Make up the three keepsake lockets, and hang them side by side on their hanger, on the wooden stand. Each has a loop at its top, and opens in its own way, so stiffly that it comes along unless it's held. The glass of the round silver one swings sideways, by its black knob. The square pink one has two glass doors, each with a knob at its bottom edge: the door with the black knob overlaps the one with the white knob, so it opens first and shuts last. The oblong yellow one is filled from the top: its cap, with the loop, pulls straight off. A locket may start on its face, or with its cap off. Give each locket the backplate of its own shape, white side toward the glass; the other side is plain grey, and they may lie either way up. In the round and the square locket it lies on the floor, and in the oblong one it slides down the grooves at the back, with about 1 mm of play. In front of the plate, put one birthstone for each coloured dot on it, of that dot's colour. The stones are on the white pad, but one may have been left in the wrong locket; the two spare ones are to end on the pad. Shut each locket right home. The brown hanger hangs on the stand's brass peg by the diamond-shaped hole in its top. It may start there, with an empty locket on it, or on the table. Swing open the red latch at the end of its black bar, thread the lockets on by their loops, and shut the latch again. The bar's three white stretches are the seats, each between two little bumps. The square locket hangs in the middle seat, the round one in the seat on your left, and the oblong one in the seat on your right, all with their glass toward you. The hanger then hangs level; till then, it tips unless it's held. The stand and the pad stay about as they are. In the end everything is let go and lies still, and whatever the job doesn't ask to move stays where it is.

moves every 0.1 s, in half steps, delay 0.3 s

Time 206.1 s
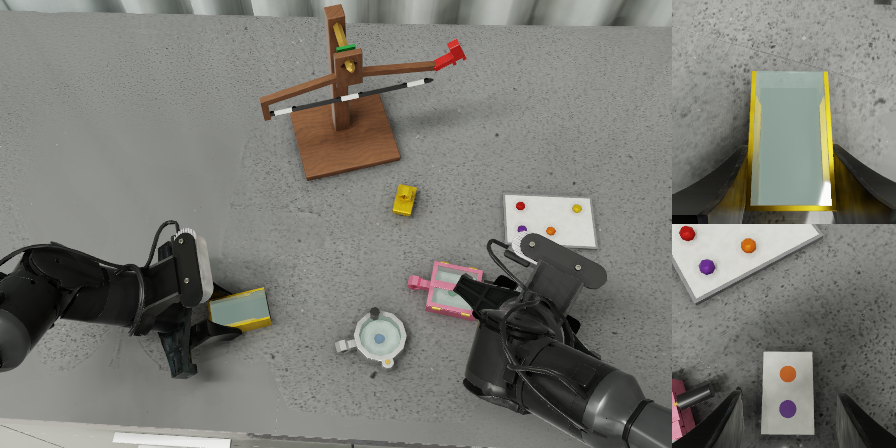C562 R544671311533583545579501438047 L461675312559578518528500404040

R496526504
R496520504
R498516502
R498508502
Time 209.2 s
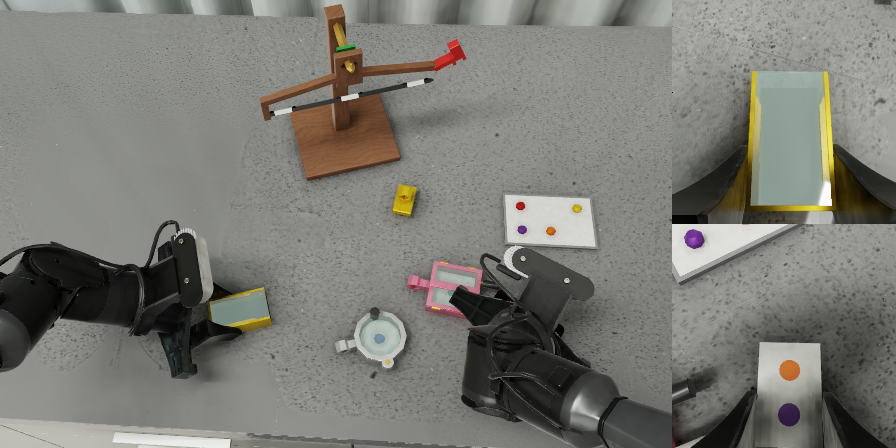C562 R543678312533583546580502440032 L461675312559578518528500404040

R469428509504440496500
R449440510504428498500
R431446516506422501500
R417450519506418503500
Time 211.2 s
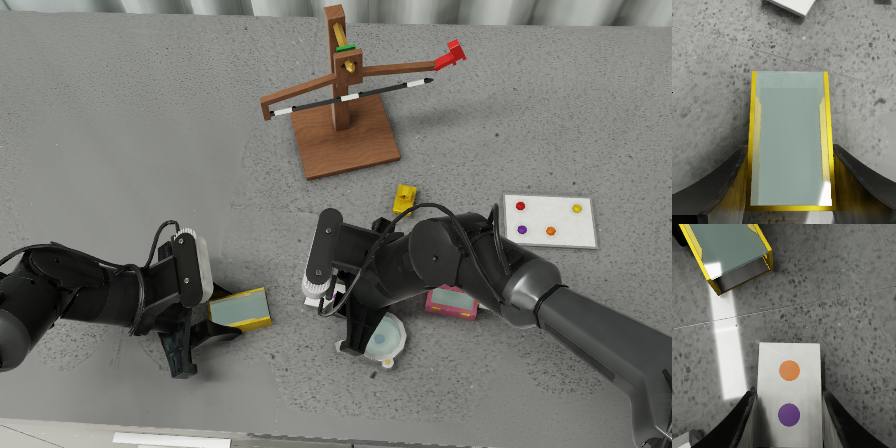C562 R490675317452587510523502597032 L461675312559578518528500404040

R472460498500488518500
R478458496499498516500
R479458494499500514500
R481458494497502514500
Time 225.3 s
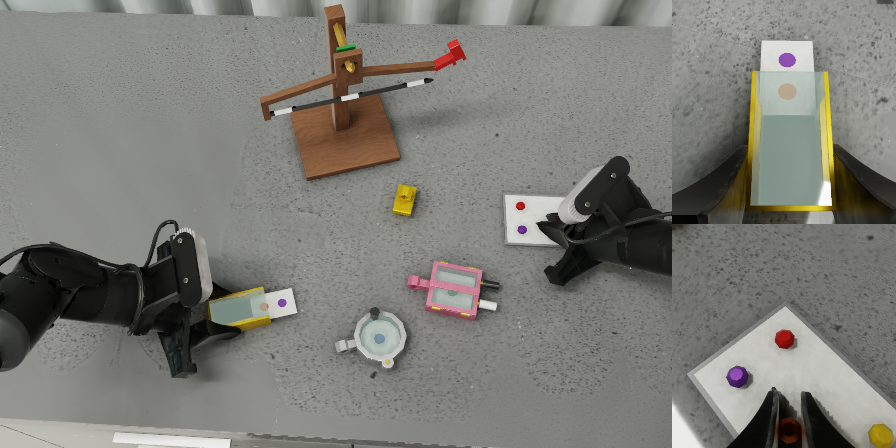C562 R556677340453571552575500567010 L460675312559578518528501404040

R494502495
R494502495
R494502495
R494502495
R494502495
R487480493498492500491
R481456492498488500491
R450444484498474500491
R424434482504460500491
R384424480510450501491
R357424476512446501491
R341430471512446503491
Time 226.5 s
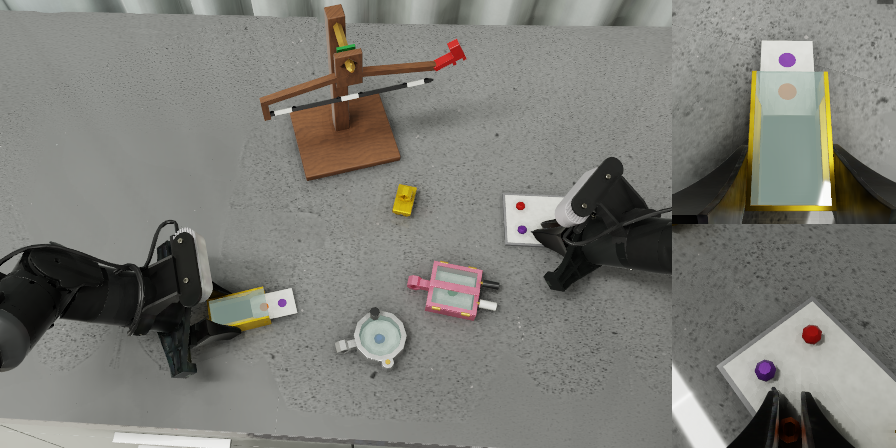C562 R553676336449574544569505572010 L460675312559578518528501404040

R335436470512450503491
R335442470512454505491
R333448472510456505491
R333458472508454505491
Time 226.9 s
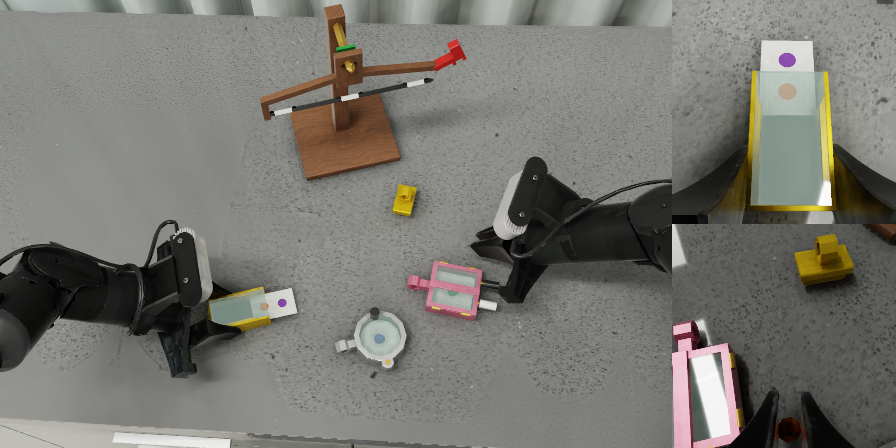C562 R531671330438574526543505590010 L460675312559578518528501404040

R333462470508454505491
R339470469511450507491
R343474471511448509491
R374476479511452509491
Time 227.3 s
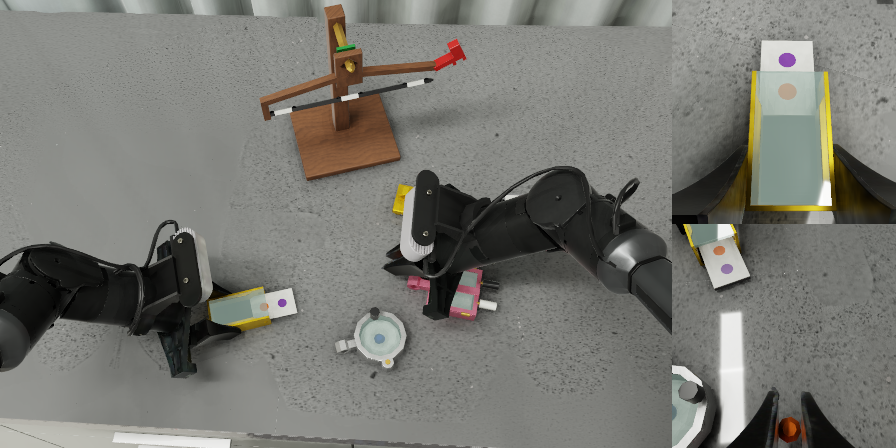C562 R505668324433574508516505599010 L460675312559578518528501404040

R400476484511458509491
R441466495511474509491
R466458503511488511491
R481450508511496511491
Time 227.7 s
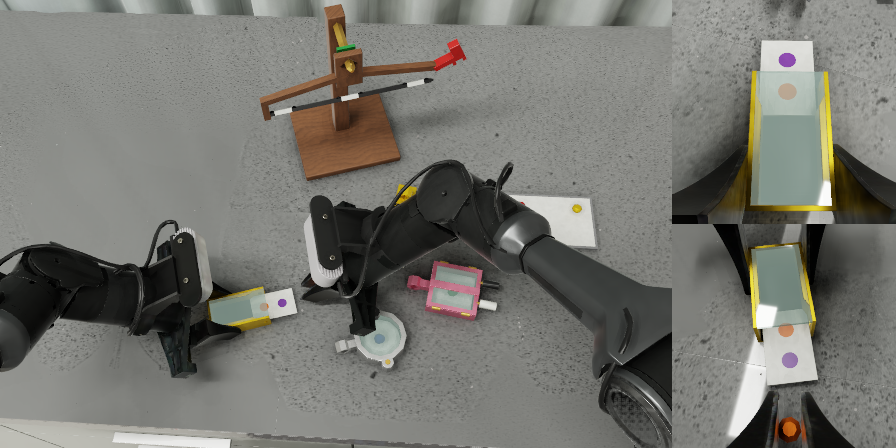C562 R482672318434574487487506599010 L460675312559578518528501404040

R483446509513498511491
R483444509513500511491
R485446507513500511491
R486452505511500511491
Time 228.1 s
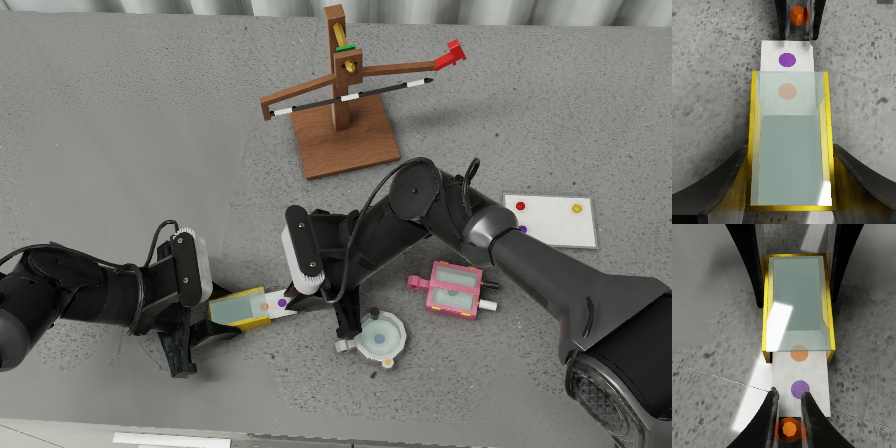C562 R479674317435574481479507598010 L460675312559578518528501404040

R490462505509500509491
R492474503504502506491
R494486502
R496494502
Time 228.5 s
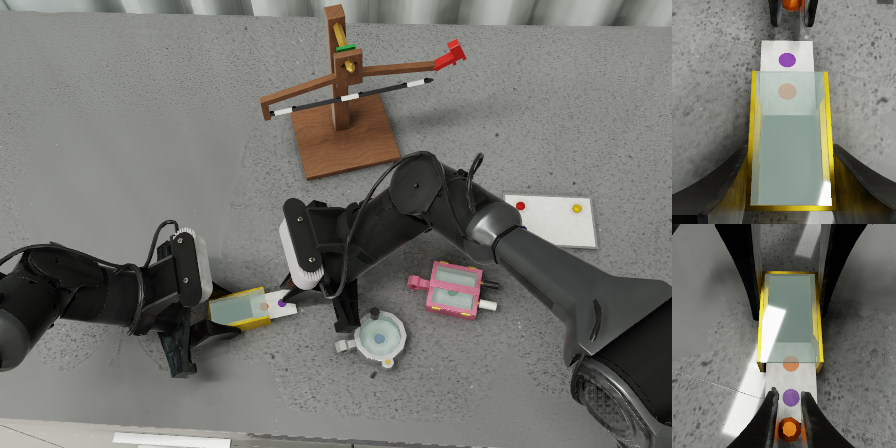C562 R478670318434573483478503598010 L460675312559578518528501404040

hold
hold
hold
hold
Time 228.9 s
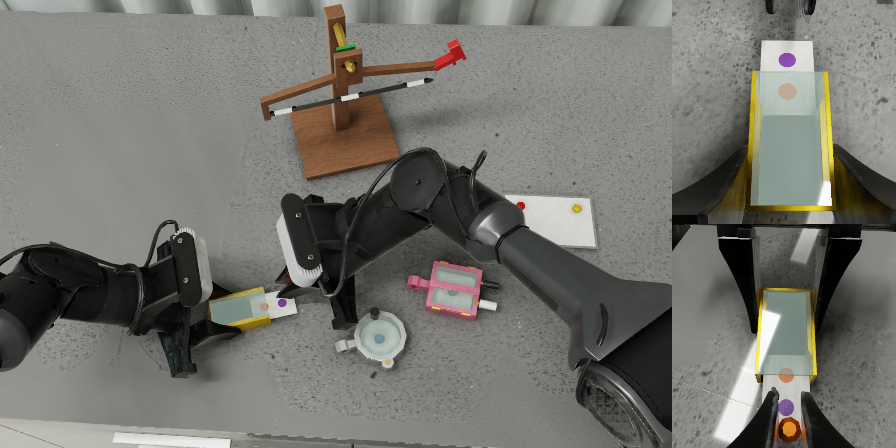C562 R477668318432572484478500598010 L460676312559578518528501404040

R490514501500502502491
R480524502500502504491
R480534502
R486544499
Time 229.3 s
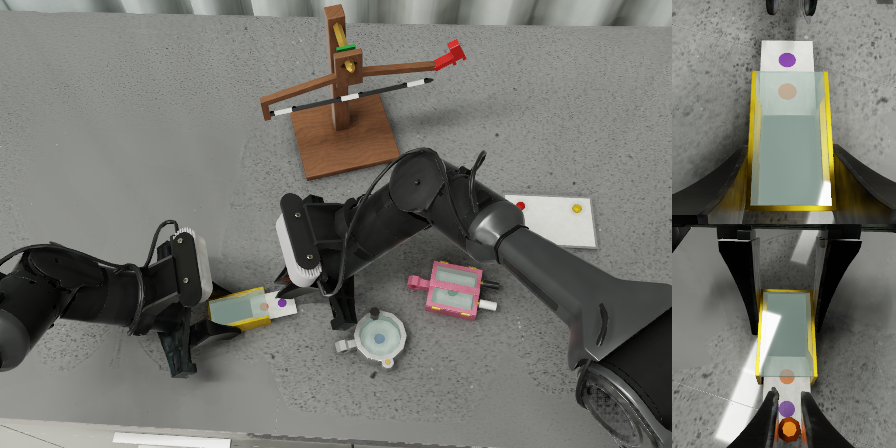C562 R477668318432572484478501598010 L460676312559578518528501404040

R496546498
R500544498
R498534498
R496526496
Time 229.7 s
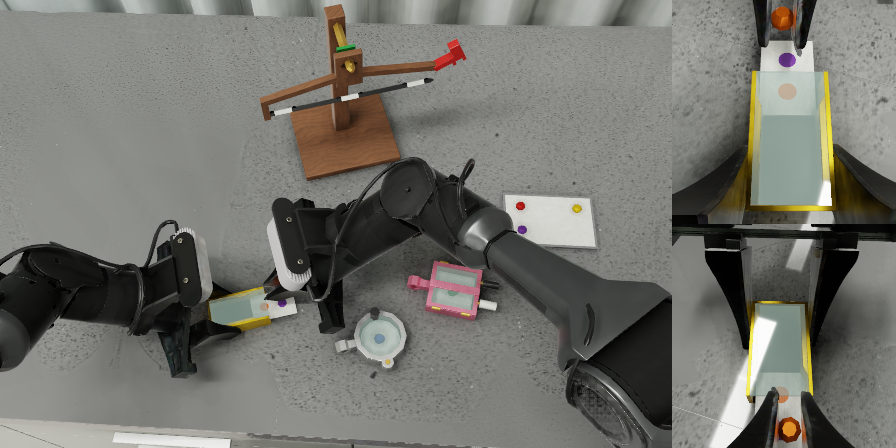C562 R473670318430570486479500598010 L460676312559578518528501404040

R498520496
R500518496
R502518498
R502518498
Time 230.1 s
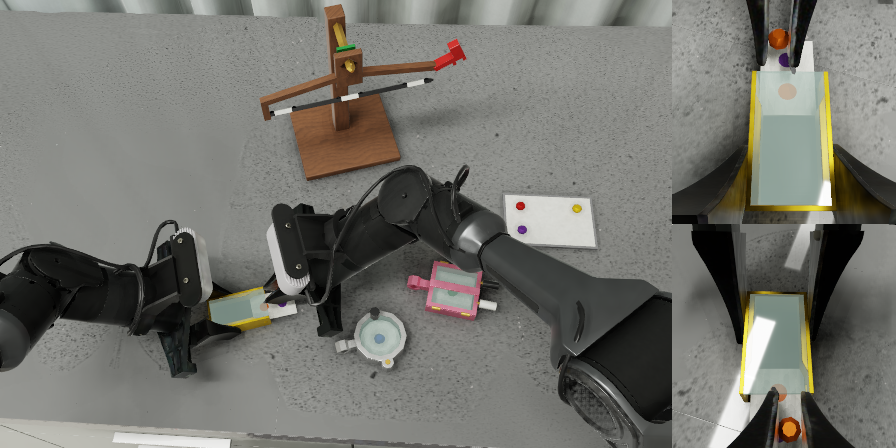C562 R473673318430570486480499598010 L460676312559578518528501404040

R502518498
R502516498
R502514498
R504510498
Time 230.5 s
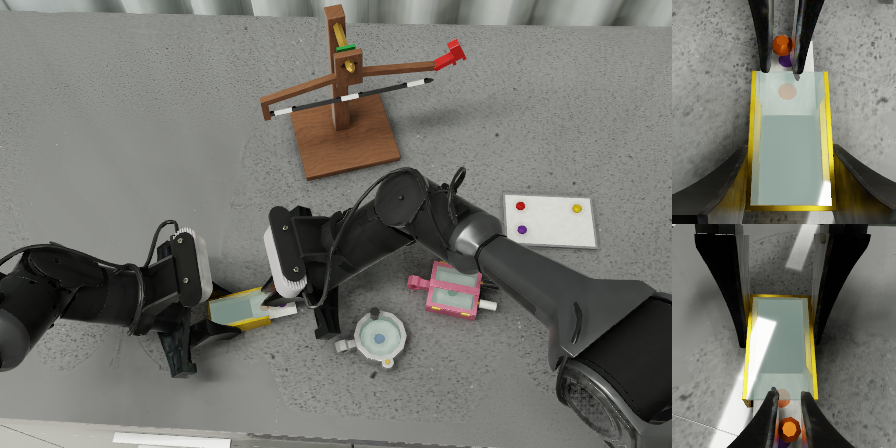C562 R472673318430570486480500598010 L460676312559578518528501404040

R502506498
hold
hold
hold
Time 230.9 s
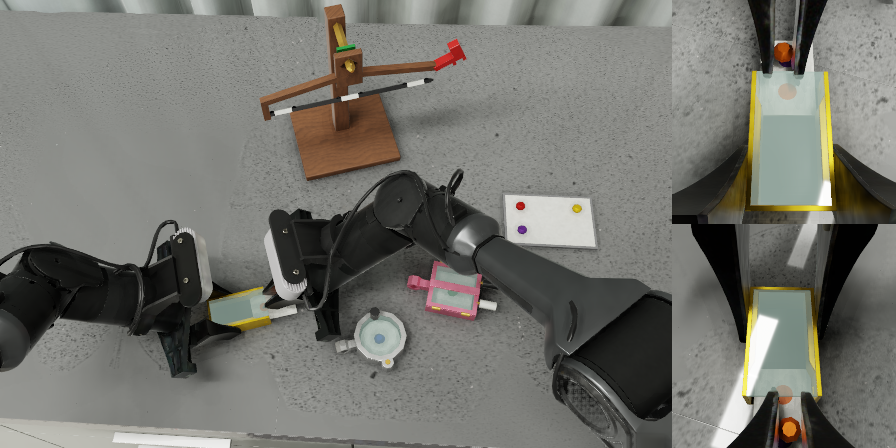C562 R472675318431570485479500598010 L460676312559578518528501404040

R502502500
R502506502
R502506502
hold
R500500502498500502514
R500500502498500502507
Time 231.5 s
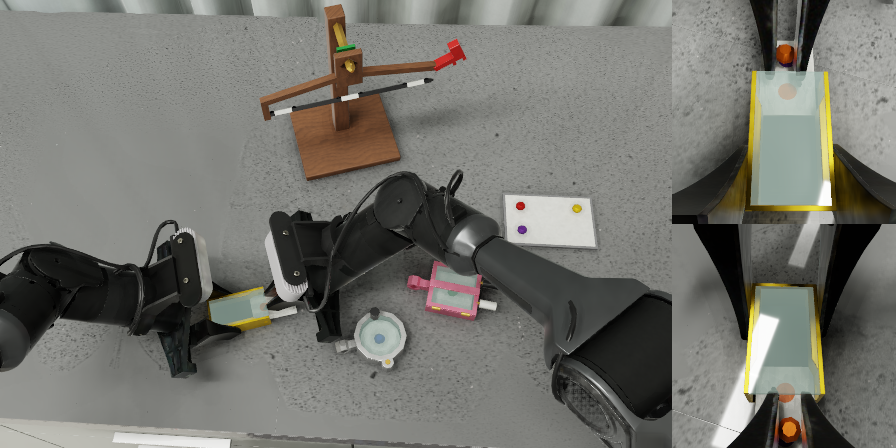C562 R473675317431571485479500598010 L460676312559578518528501404040

hold
hold
hold
hold
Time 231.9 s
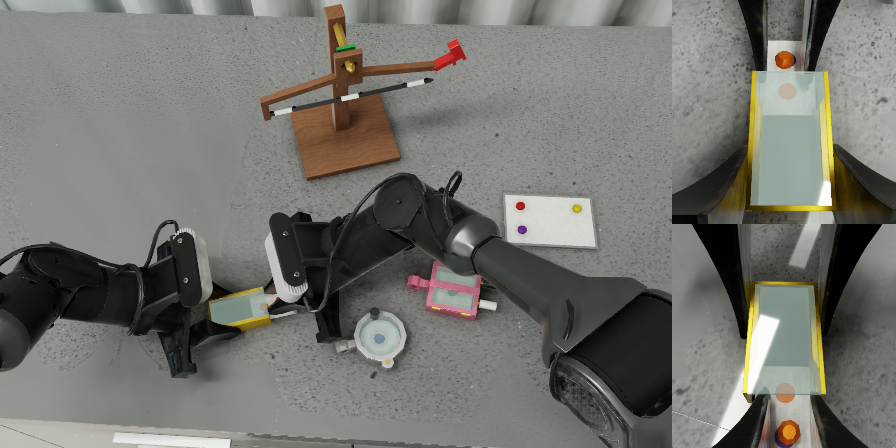C562 R472676317431570485479500598018 L460676312559578518528501404040

hold
hold
hold
R508492499
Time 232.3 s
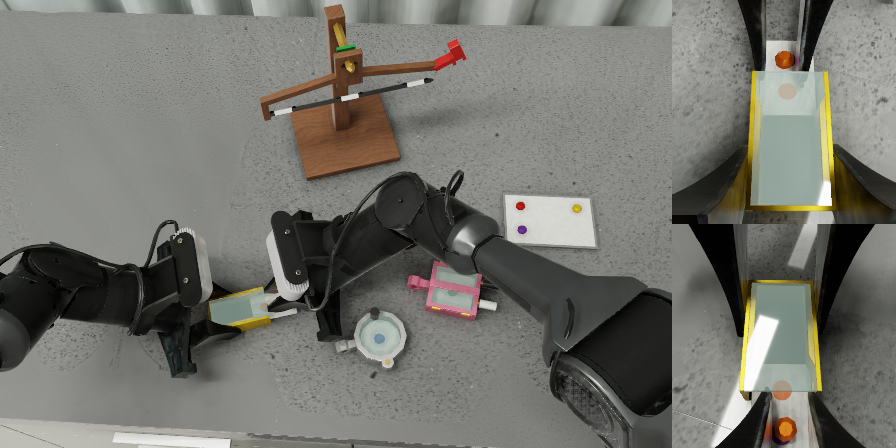C562 R473676318430570485479500598017 L460676312559578518528501404040

R516484501
R520462502
R520442500
R533434505502510496506
R545436510501518494506
R582450525501532488500
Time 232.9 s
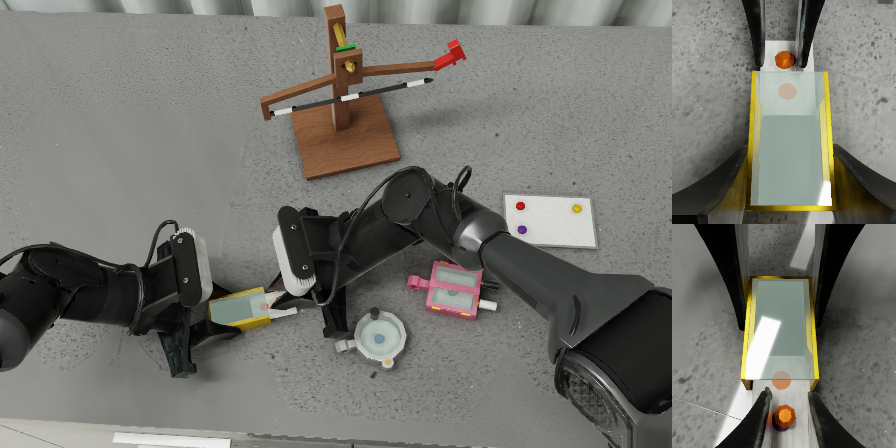C562 R475674318430570484479502598017 L460676312559578518528501404040

R617466534499540484500
R644480544498544482500
R655490549499546484500
R659500551499544484500
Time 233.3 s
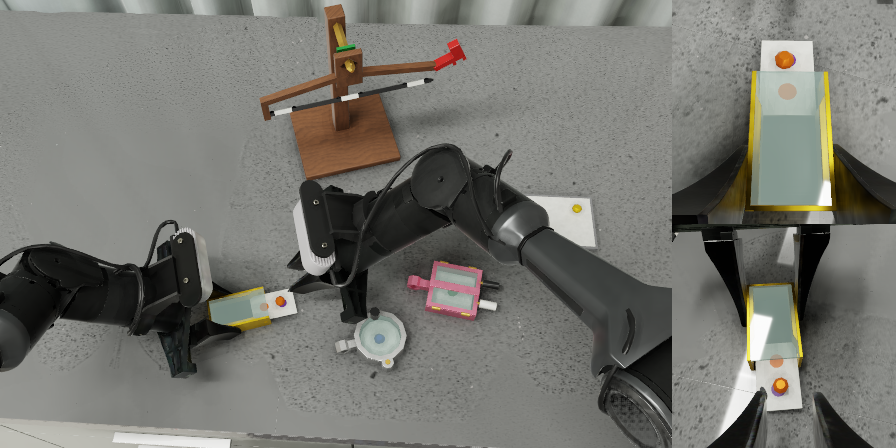C562 R483664320431572491490502599022 L460676312559578518528501404040

R659506549499540484500
R659514547498540482500
R658520545498540482500
R652530543498542482500
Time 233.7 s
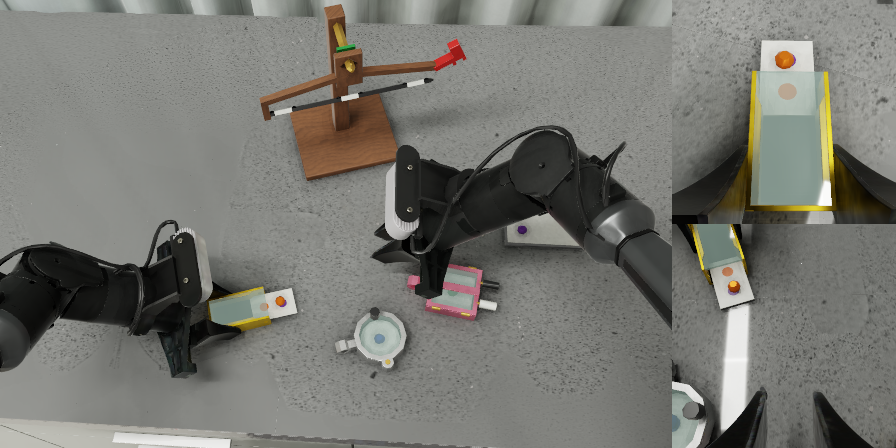C562 R508662328436577507515504599022 L460676312559578518528501404040

R648536542496542482500
R617540536498540482500
R593542532501538484500
R556532523501526486500
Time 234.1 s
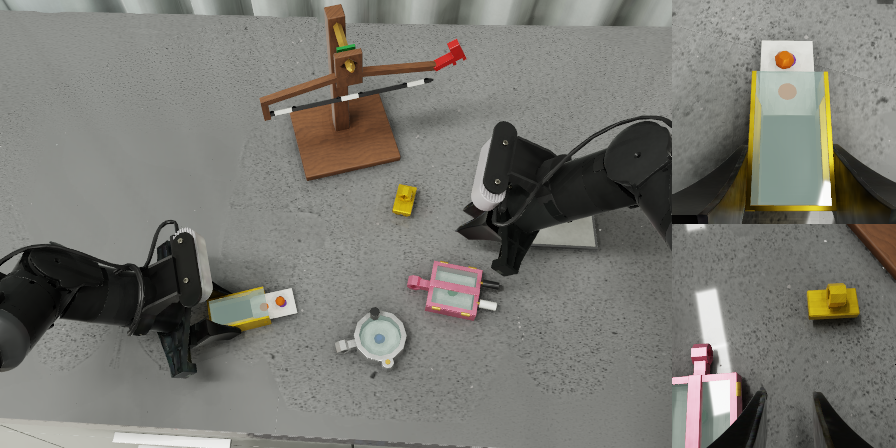C562 R533663335445581518537504593022 L460676312559578518528501404040

R533522515501514490500
R519512510501508492500
R513512509501504494500
R513512509501504494500
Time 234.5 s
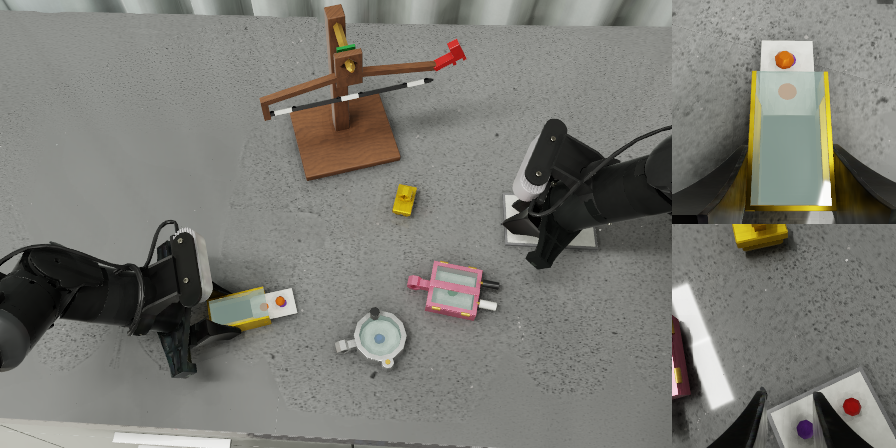C562 R545668338453584525552503586022 L460676312559578518528501404040

R513512509501504494500
R511510507501502494500
R508510505
R504508504
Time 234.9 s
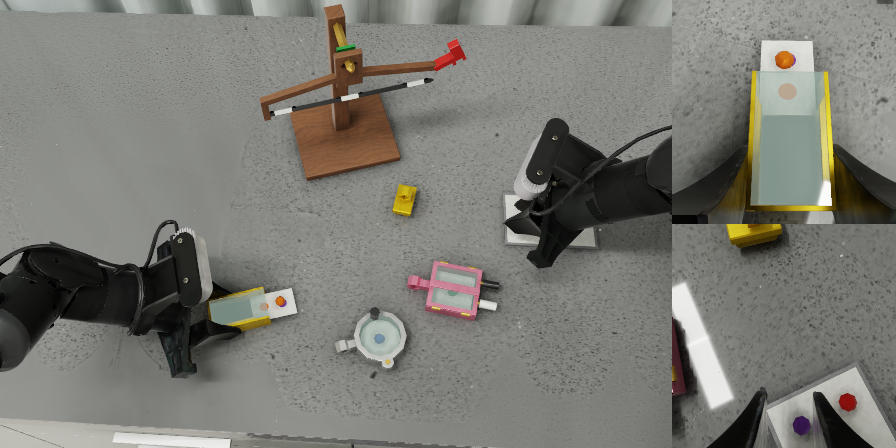C562 R546668338454585526553503585022 L460676312559578518528501404040

R502506502
hold
hold
hold
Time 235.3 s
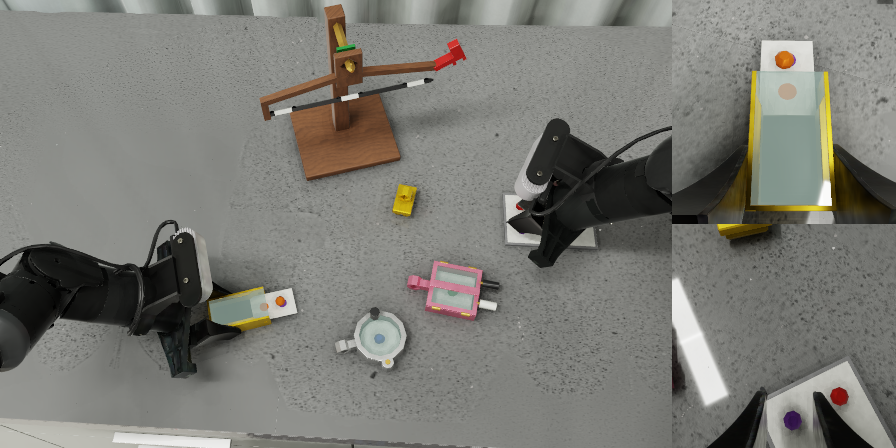C562 R547669339456586527553501585022 L460676312559578518528501404040

hold
R500516500
R502532502
R504540502
R502538504
R498528504
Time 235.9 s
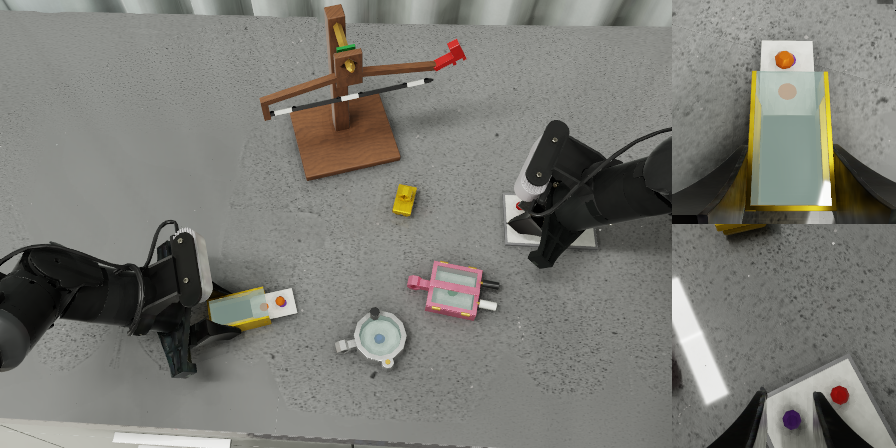C562 R547670339457586526554501584022 L460676312559578518528501404040

R496522502
R496510502
R496506500
R498506496
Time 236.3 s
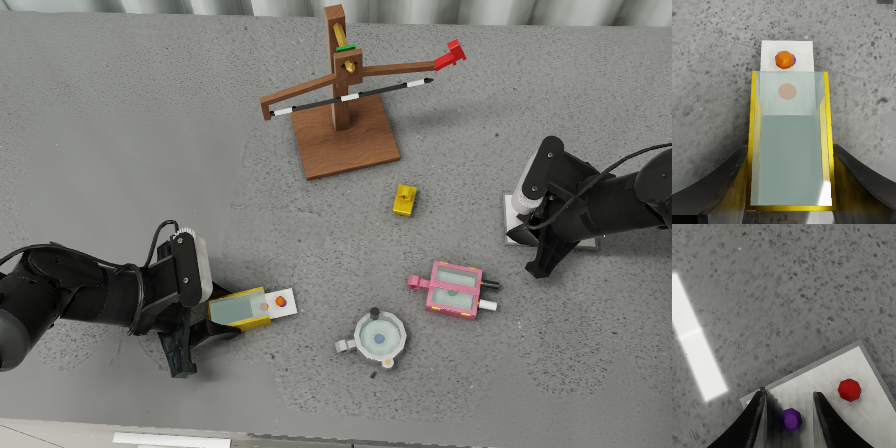C562 R548677339457586526554501584022 L460676312559578518528501404040

R498506496
R498506496
R498506496
R498506496
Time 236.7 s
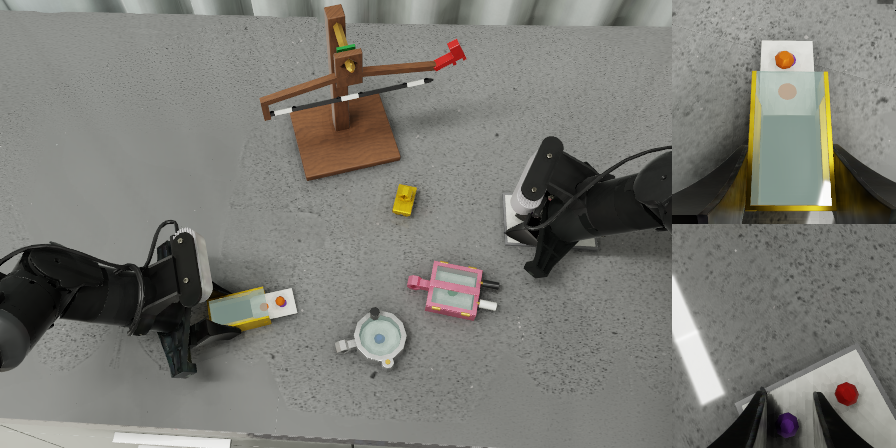C562 R548677339457586528554500584022 L460676312559578518528501404040

R498506496
R498504496
R498504496
R498504496
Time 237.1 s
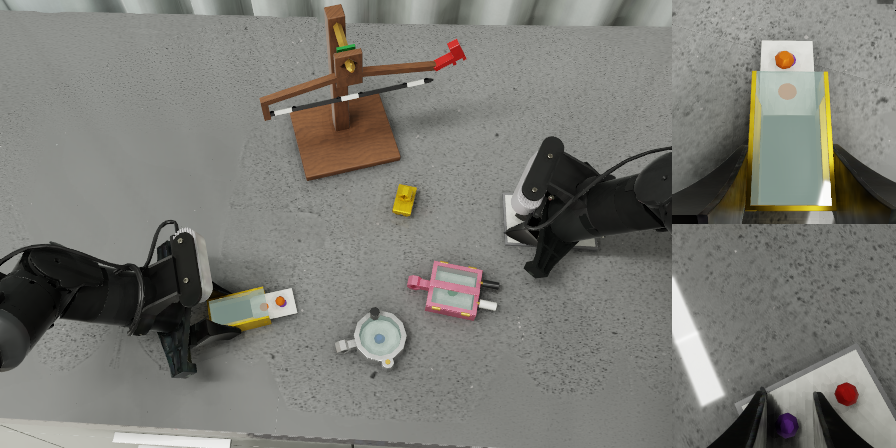C562 R548677340456586528554500584022 L460676312559578518528501404040

R498504498
R498502498498500500478
R498500498498500500478
R496502494496500500491
R495500492496498500491
R497502492496498500491
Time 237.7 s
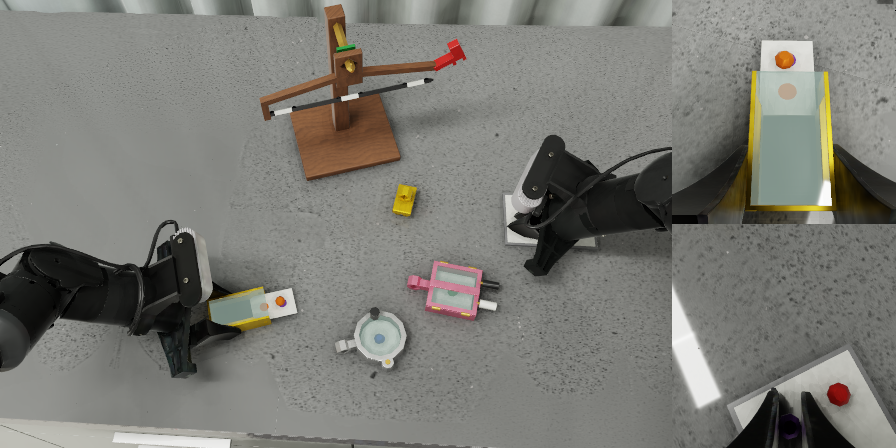C562 R548677340457585529555499584010 L460676312559578518528501404040

R498502494
R498502494
R498500494
R498500494
R498502496
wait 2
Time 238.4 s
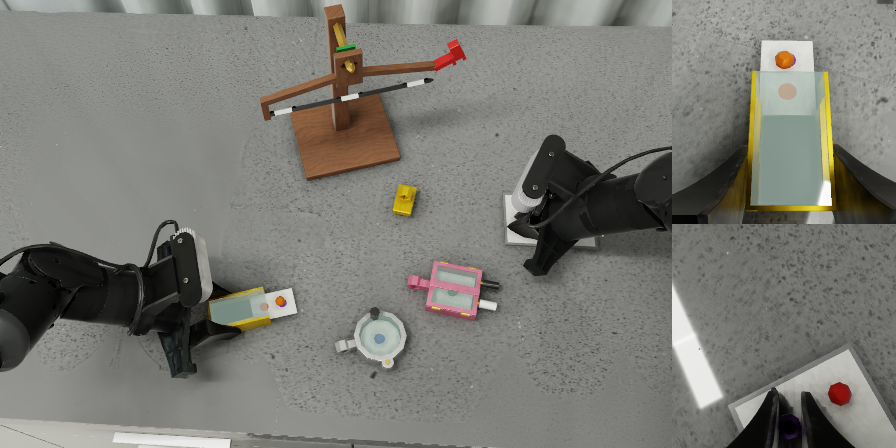C562 R548677340457585529555500583010 L460676312559578518528501404040

R496480494
R491458493500496500491
R469448489502494500491
R447436488506490501491
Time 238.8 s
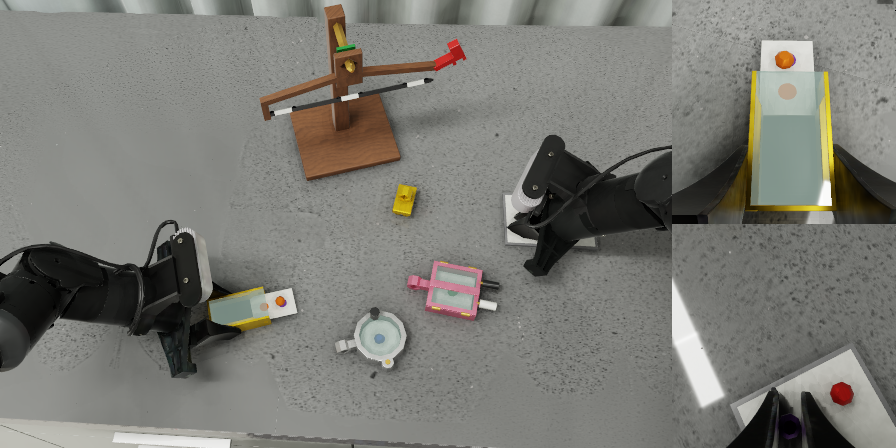C562 R548677340457586528555500584010 L460676312559578518528501404040

R410430482512488503491
R384430476512488503491
R365438469512488503491
R359446468512490505491
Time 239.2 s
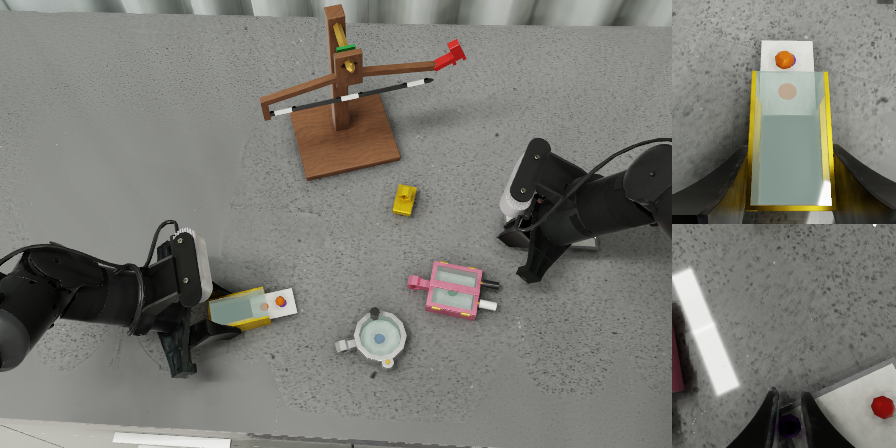C562 R542674335456587520550505587010 L460676312559578518528501404040

R359450472514492505491
R357452476517494507491
R356456478519494508491
R354462480519494508491
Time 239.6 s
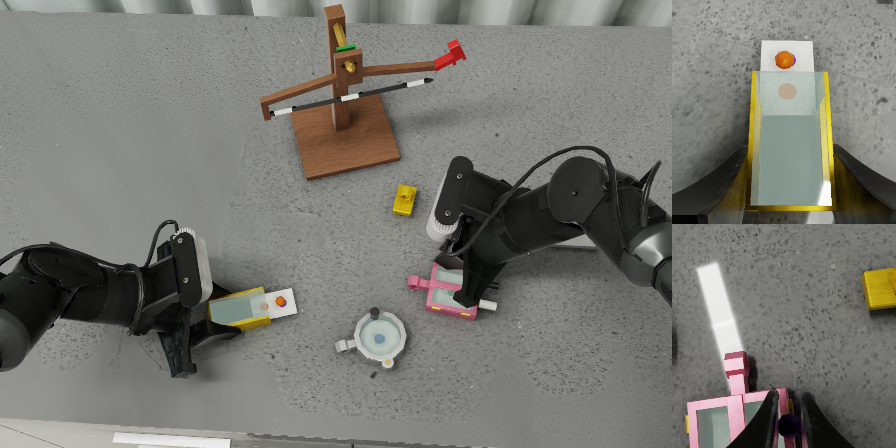C562 R521670326454588512539508592010 L460676312559578518528501404040

R358474484517492511491
R364482487517492511491
R389484495517492513491
R412484505517494513491
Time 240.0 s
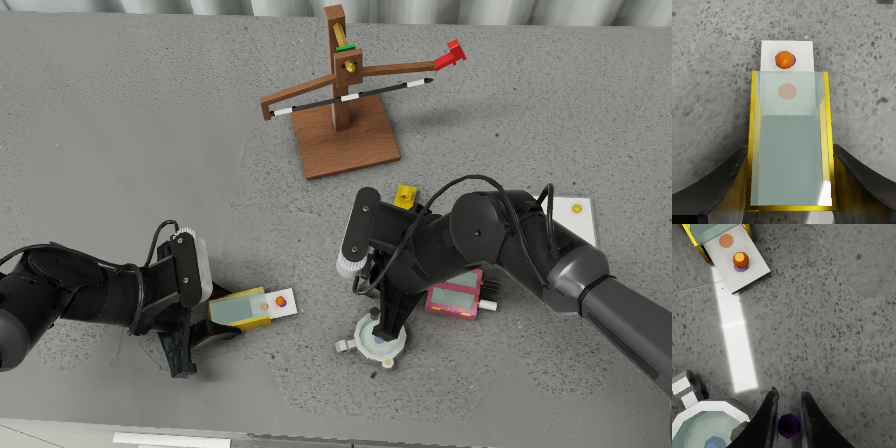C562 R498669317454588509531507595010 L460676312559578518528501404040

R445474519517500513491
R466464527517502513491
R479458532519506514491
R481454534519506514491
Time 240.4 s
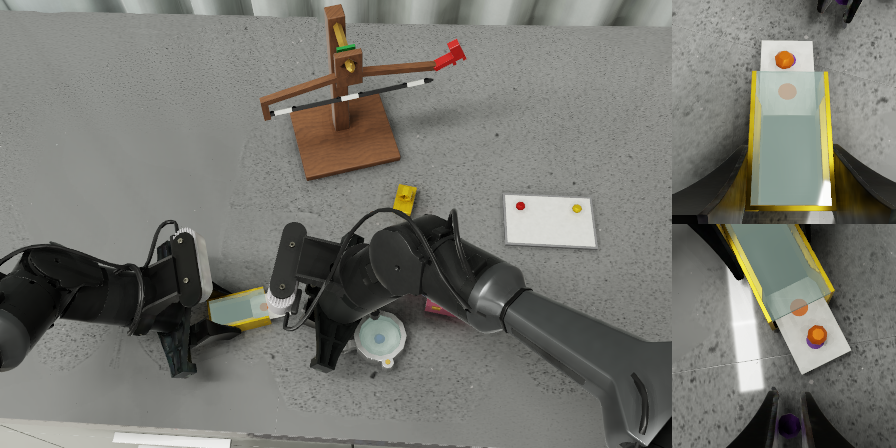C562 R483674311454589504524507597010 L460676312559578518528501404040

R483454532517506515491
R482456530517504515491
R486460525515504513491
R489466517511504509491
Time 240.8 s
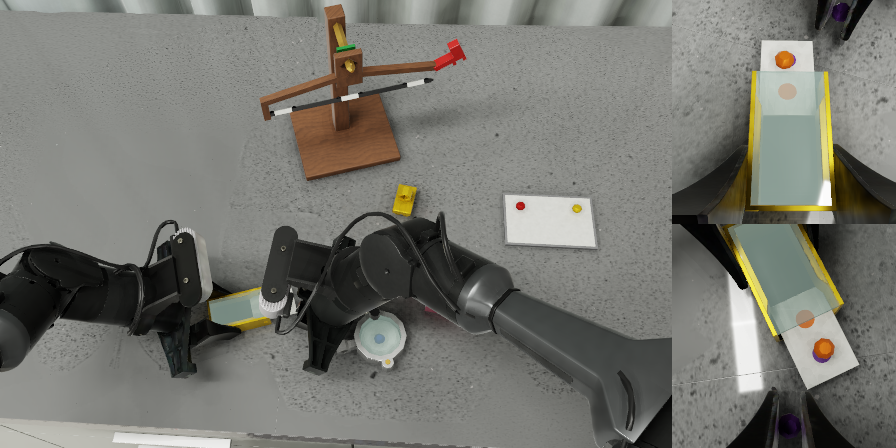C562 R481674311454589505523507597010 L460676312559578518528501404040

R493476511507502507491
R496486504
R500494502
hold
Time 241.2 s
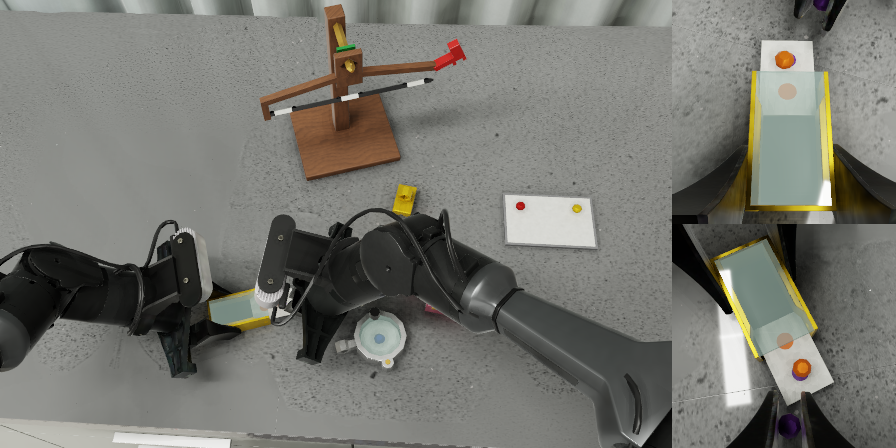C562 R479671314451586511525502597010 L460676312559578518528501404040

hold
hold
hold
R491512507
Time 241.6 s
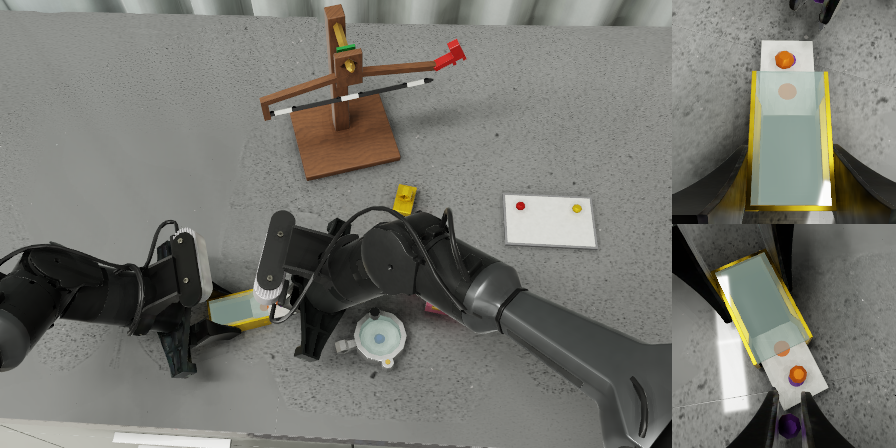C562 R479669315449585512525501597010 L460676312559578518528501404040

R479524512
R477530512
R479536508
R484532501
R486526499
R490518499
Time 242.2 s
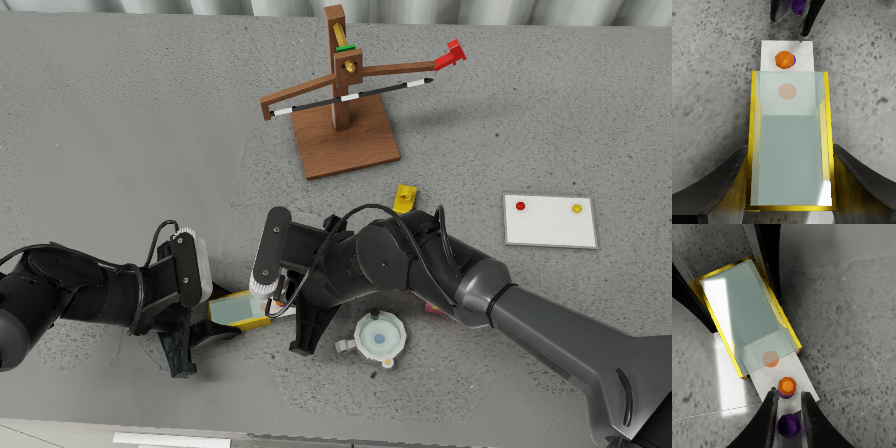C562 R477671317449585513526501597010 L460676312559578518528501404040

R492512499
R494510497
R494510497
R496510496
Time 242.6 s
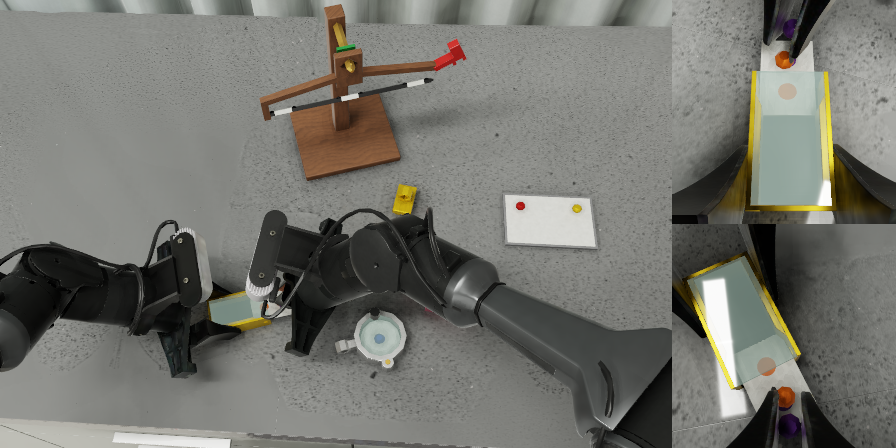C562 R476674317449585513526501596010 L460676312559578518528501404040

R496510496
R496508496
R498504498
hold
hold
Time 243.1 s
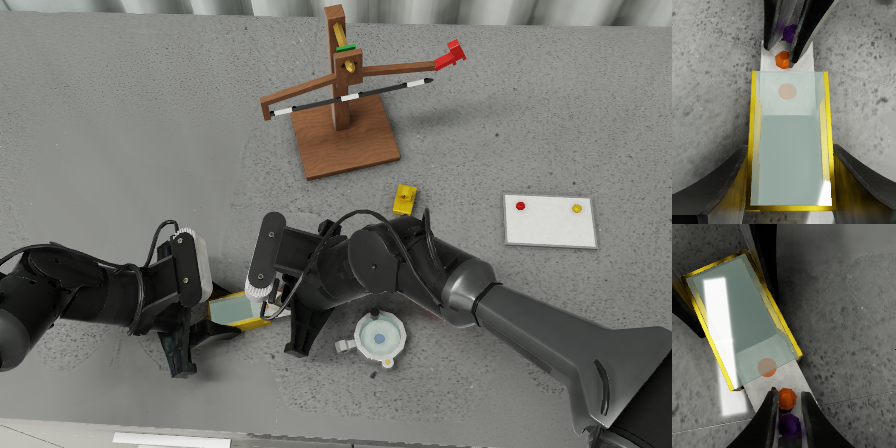C562 R476675317449585513526501597010 L460676312559578518528501404040

hold
hold
R498500500
R496502500
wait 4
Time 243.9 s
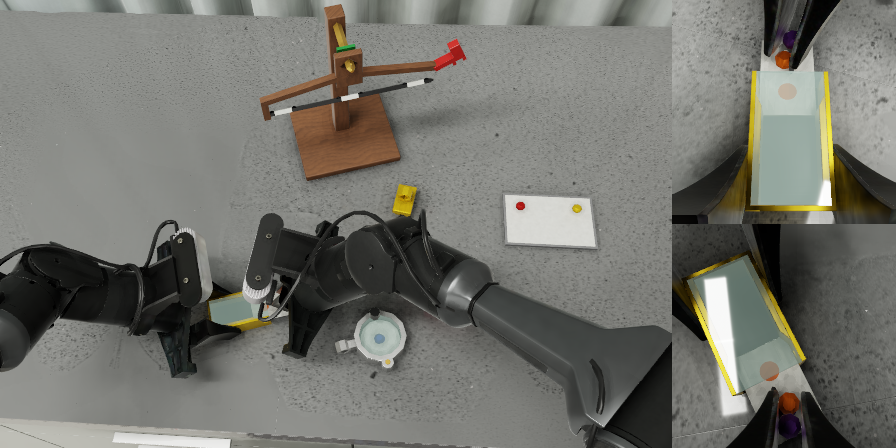C562 R475675317449585512525501597010 L460676312559578518528501404040

R500500500500500500514
R500500500500500500507
hold
hold
hold
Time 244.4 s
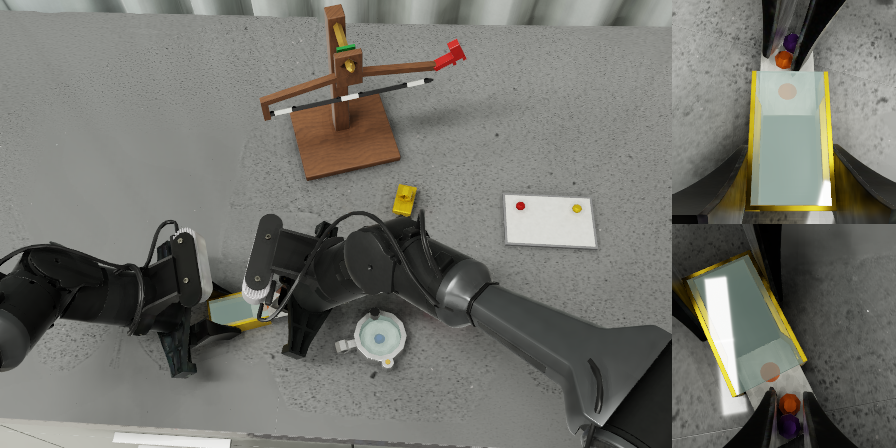C562 R475675317449585512525501597016 L460676312559578518528501404040

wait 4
R504484500
R508466497
R514448501
R522432500500500500500
R540434521502500504511
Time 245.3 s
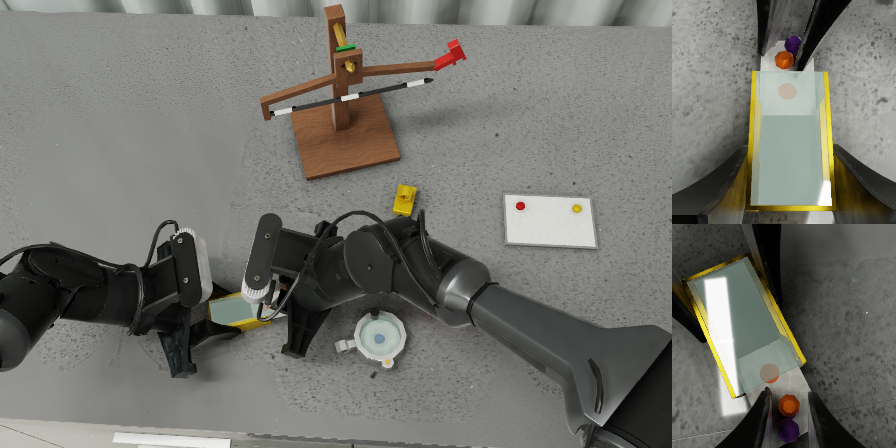C562 R475675317449585512525501597017 L460676312559578518528501404040

R557444537505500508511
R584458565505500512506
R599464582503500514500
R610476589503498514500
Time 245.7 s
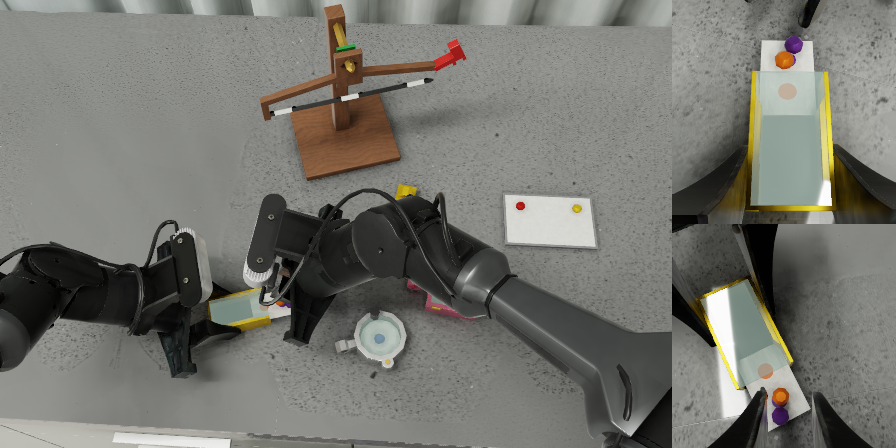C562 R478666319448584513526501597025 L460676312559578518528501404040

R610482591503498514500
R602494586501496516500
R595508578499496516500
R571518556497494516500
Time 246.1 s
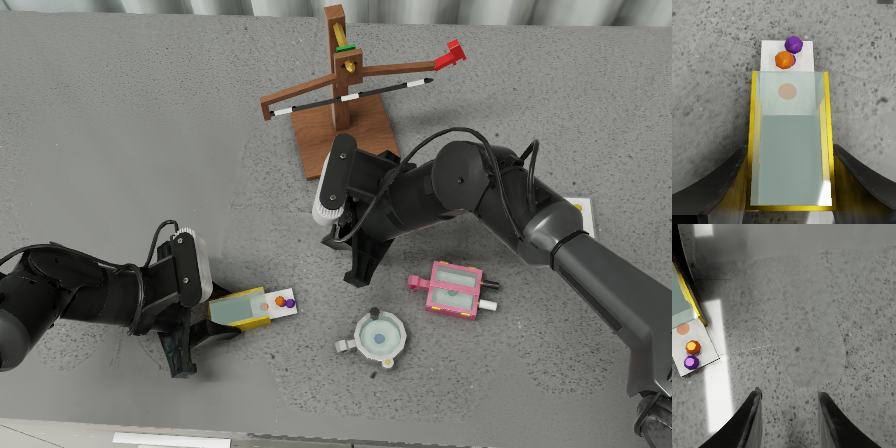C562 R494661335442580518528499596027 L460676312559578518528501404040

R551522538497494516500
R521512512495494514500
R504502496495494510500
R493494485493494509500
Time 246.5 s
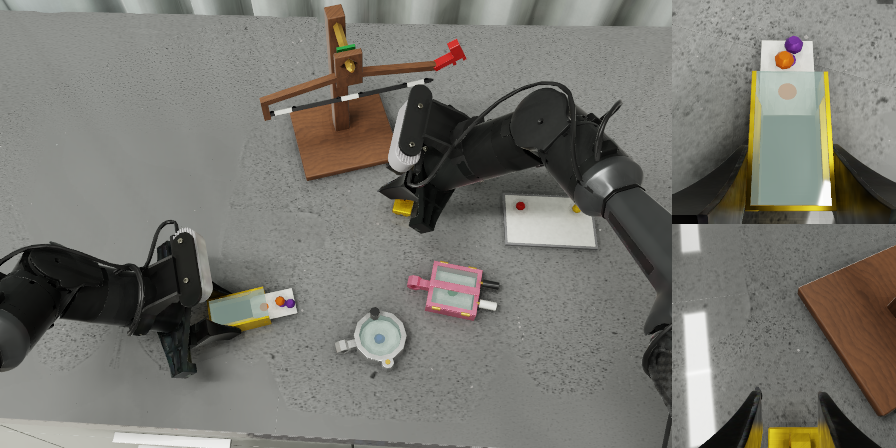C562 R509663350438575522530497595027 L460676312559578518528501404040

R493492483493494509500
R493494483493494507500
R493494483493494507500
R495496486495496506500
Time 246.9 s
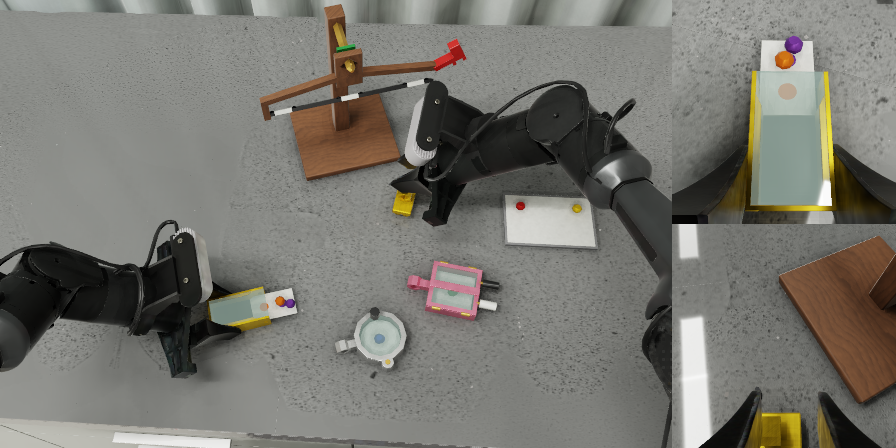C562 R512665353436573522530497595027 L460676312559578518528501404040

R497496492496498504500
R498498496
R500500496
hold
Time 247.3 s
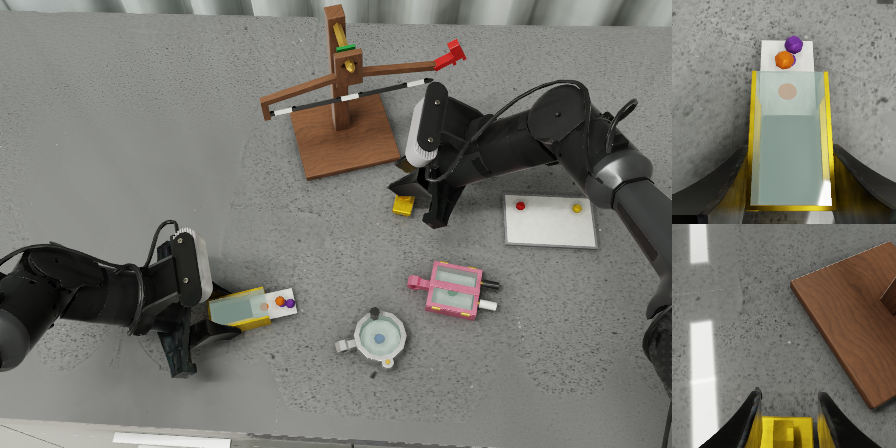C562 R511664351433572519528500596027 L460676312559578518528501404040

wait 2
R500512498
R500524498
R500534498
R500538504
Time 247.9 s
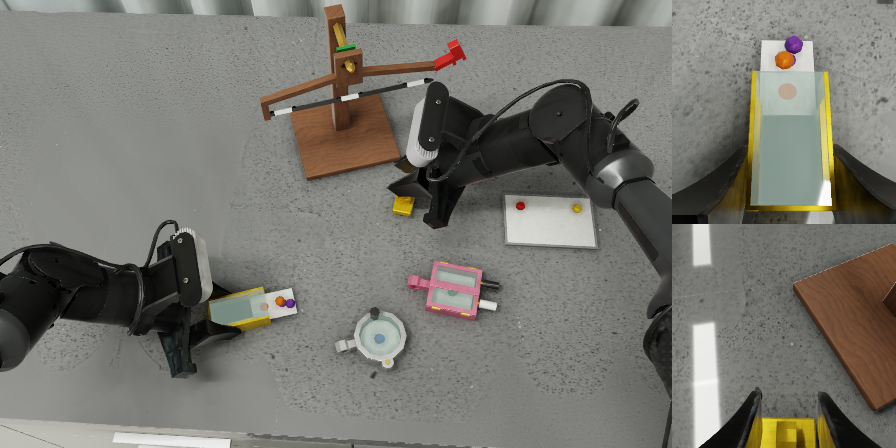C562 R511664350433572519527501596027 L460676312559578518528501404040

R501540506
R500542504
R500532504
R500520504
